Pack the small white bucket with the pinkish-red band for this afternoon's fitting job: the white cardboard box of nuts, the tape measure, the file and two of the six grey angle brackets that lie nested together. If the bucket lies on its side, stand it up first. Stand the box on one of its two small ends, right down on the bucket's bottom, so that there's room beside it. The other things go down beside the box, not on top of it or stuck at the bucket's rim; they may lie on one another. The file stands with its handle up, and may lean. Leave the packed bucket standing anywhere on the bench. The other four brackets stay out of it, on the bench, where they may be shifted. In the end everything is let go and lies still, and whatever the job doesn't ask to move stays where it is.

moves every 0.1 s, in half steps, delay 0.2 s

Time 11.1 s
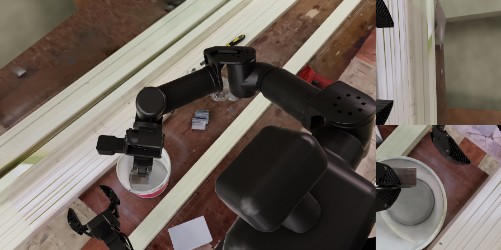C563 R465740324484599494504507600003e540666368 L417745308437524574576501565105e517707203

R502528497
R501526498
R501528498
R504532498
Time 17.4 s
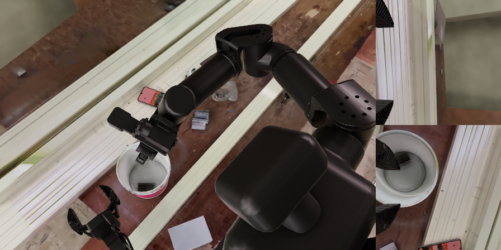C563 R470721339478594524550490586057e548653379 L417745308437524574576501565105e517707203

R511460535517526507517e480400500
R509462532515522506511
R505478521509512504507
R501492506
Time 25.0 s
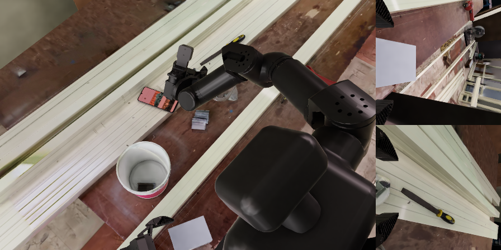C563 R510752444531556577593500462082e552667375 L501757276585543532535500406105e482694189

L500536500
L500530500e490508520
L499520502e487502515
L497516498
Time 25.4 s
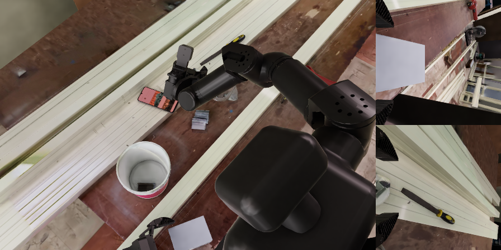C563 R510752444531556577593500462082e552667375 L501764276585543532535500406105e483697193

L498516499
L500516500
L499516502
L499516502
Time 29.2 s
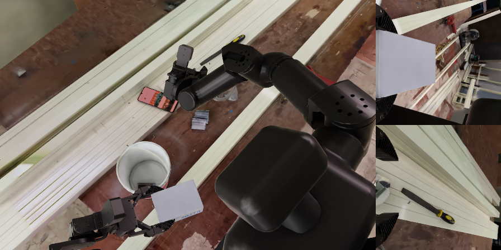C563 R510752444531556577593500462082e552667375 L491717293585543531535500406079e465684192

L498498506503500502490e498500503
L494500518507502510490e493500510
L486504537516504522490e487502521
L481502556525506531490e482502531
L476500569532510541490e476500539
L476494579539514548490e470496548
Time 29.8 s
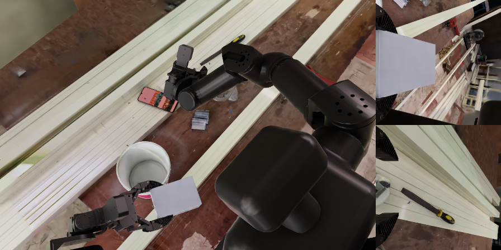C563 R510752444531556577593500462082e552667375 L489718298580550533532512406079e463684194

L478486588543520554490e464492556
L480478592546526559490e461486563
L487470592549532561490e459478566
L495468585548538563490e456470570
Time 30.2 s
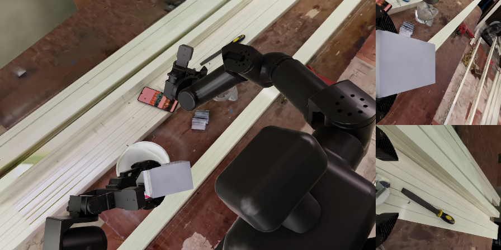C563 R510752444531556577593500462082e552667375 L484717314563566542510546412079e457683204

L502470578544546565490e457462572
L504474565540550567490e457454572
L502482551534554565490e460446568
L497494535526556563490e464440563
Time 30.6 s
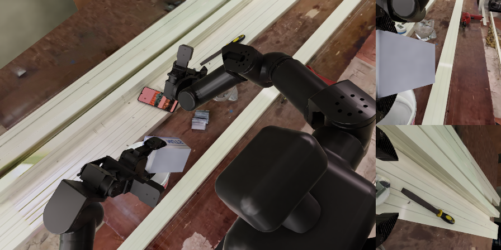C563 R510752444531556577593500462082e552667375 L482712330543575550459566437079e449676218

L485504524518554563490e469436559
L471510513512550561490e473434550
L455512504506544556490e480436545
L445512497499538552490e484440538
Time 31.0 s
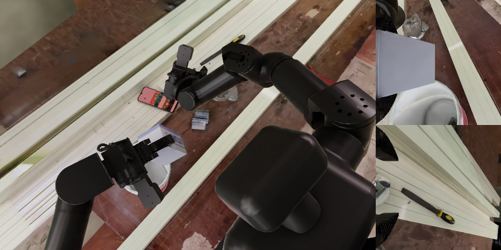C563 R510752444531556577593500462082e552667375 L481712336526583550414543473079e442665230

L442508495496532546490e488446533
L445504494494524538490e493454527
L452500497495516526490e494464518
L470500500498508516490e497478510
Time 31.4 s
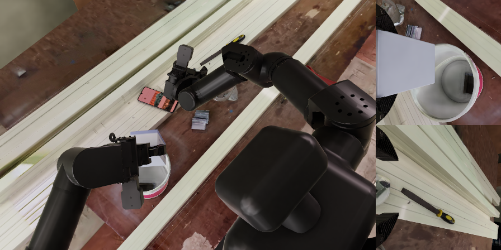C563 R510752444531556577593500462082e552667375 L471715335508589544400510499079e439654237

L488498503500502507490e499490504
L498498503
L499498504
L498498503
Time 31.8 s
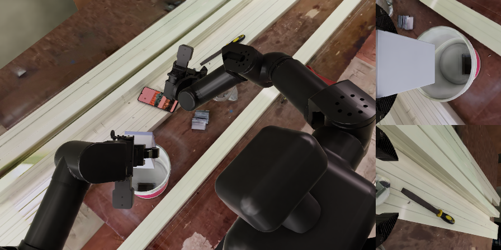C563 R510752444531556577593500462082e552667375 L466716334502591542400500504079e438650239

L498498503
L498498503
L496498505
L496498505
L498500503
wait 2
L498516499
L498532496
L503556492
L502570494
L505556494
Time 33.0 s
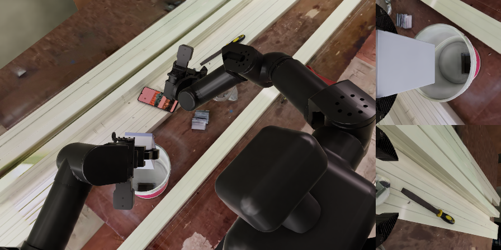C563 R510752444531556577593500462082e552667375 L465720334501590543400499505079e439652238

L504556495
L500566500
L504572495
L507570498
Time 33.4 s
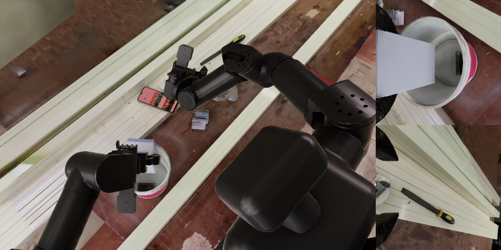C563 R510752444531556577593500462082e552667375 L465732334501590543400499505079e440658237

L504568501
L504564498
L504544498
L504534498
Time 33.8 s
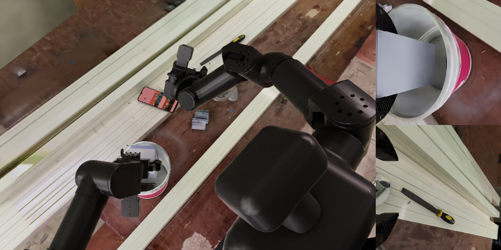C563 R510752444531556577593500462082e552667375 L465745334501590543400499505079e442664237

L502530501
L503530500
L503524500
L503520500
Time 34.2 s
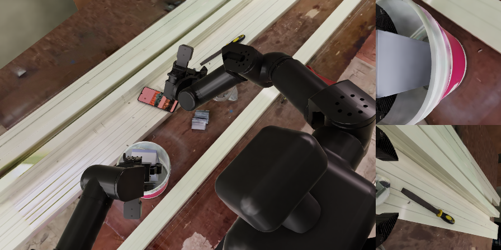C563 R510752444531556577593500462082e552667375 L465752333502591542400500504079e443667237

L502518501
L502516501
L502516501
L502516501
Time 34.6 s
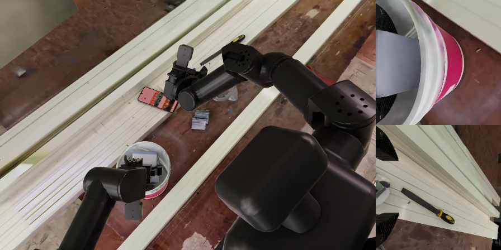C563 R510752444531556577593500462082e552667375 L465756333502591542400500504079e444668237

L503510500
L503504500
hold
hold
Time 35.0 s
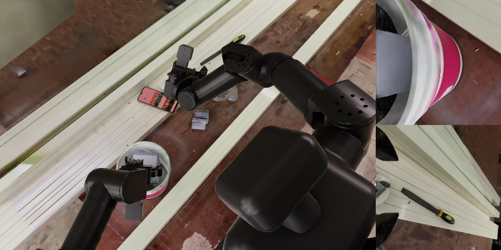C563 R510752444531556577593500462082e552667375 L465758333502591542400500504079e444669237

L502504501
L502508501
L502506501500500500517
L500502500500500500517
L500500500500500500514
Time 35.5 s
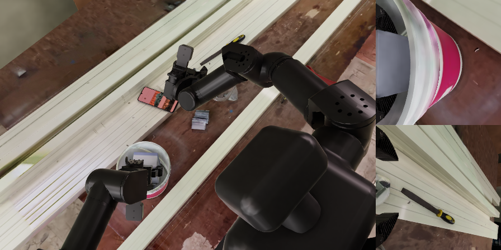C563 R510752444531556577593500462082e552667375 L466759333502591542400500504080e445669237

L498502499500500500506
hold
hold
hold
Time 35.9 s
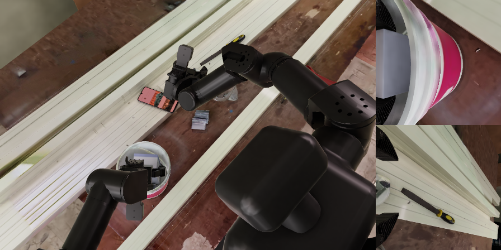C563 R510752444531556577593500462082e552667375 L466759334502590543400500504095e445669237

hold
L499476492
L499450487
L492420487
L487408481
L465416474
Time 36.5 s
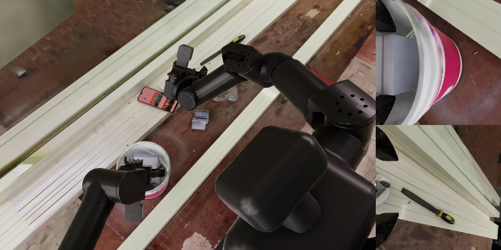C563 R510752444531556577593500462082e552667375 L466752331502591542400501504095e443667235

L446432468
L436456466
L435472470
L435480470
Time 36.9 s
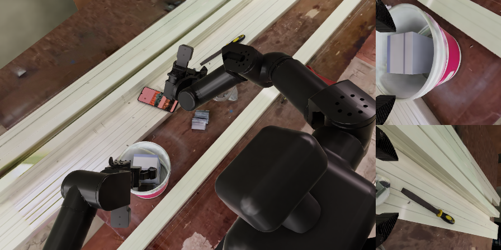C563 R510752444531556577593500462082e552667375 L459738325502591542400501504095e440659227

L435480467499500502505
L435480467499500502505
L432482468
L458490479
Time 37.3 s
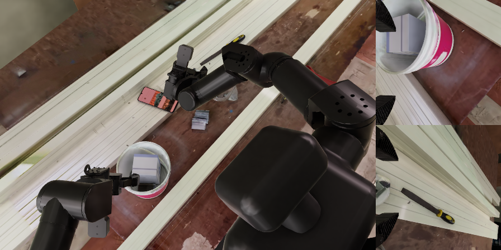C563 R510752444531556577593500462082e552667375 L446734319503591542400500505097e439653220

L457492478
L448488472
L429484465
L458490479
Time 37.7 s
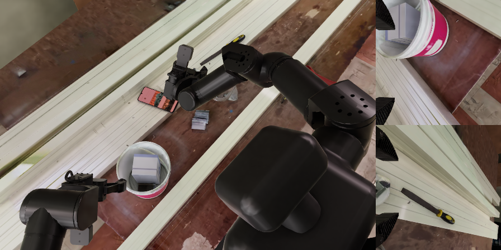C563 R510752444531556577593500462082e552667375 L437731314503591542400500506100e438650215

L460492480
L458490476
L447488474
L460492480
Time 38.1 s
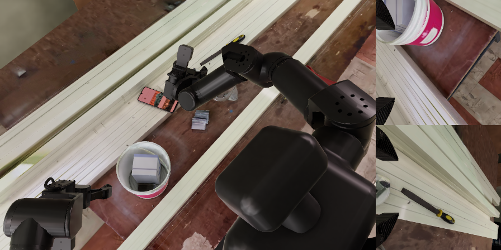C563 R510752444531556577593500462082e552667375 L427729309503591542400500505100e439647211

L474496488
L480496490500498500505
L481494489500498500505
L478496489
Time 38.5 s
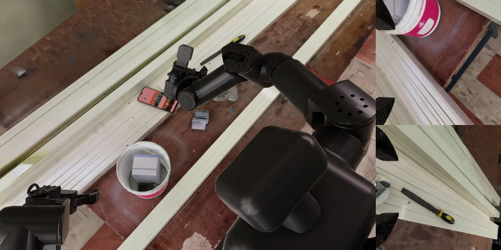C563 R510752444531556577593500462082e552667375 L420727305502591542400500505100e439645208

L482496491
L484498491
L484496491
L486498492
